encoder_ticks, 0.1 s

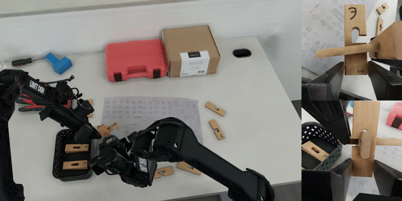R joints 66 144 53 56 39 16, 264 81 116, 81 36 -45, 46 -88 11, 28. L joints -11 133 63 -28 43 50, 296 131 123, -20 -66 -72, -79 -33 52, 28. Camera -136 -28 949, 56 -5 -83, -9 -100 0
2804,3686,2652,2687,2492,2234,28,1927,3562,2768,1734,2532,2620,28

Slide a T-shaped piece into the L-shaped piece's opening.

2796,3696,2656,2696,2485,2228,0,1927,3562,2768,1734,2532,2620,0
